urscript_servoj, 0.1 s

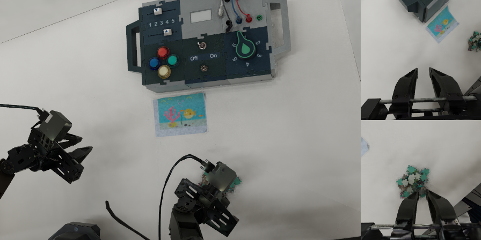R joints 63 22 38 -17 39 111, 163 -46 27, 10 -17 -98, -55 -83 9, 16. L joints 4 -11 51 -23 37 57, 282 266 137, 24 -22 -95, -61 -79 3, 30. Camera 292 -200 859, 7 29 -95, 2 -96 -29
servoj([1.0935, 0.3907, 0.6575, -0.3048, 0.6816, 1.9360]) # right
rq_move(195) # right
servoj([0.0667, -0.1909, 0.8957, -0.4039, 0.6542, 1.0020]) # left
rq_move(143) # left

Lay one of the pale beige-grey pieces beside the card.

servoj([1.0944, 0.3851, 0.6556, -0.3042, 0.6833, 1.9311]) # right
rq_move(214) # right
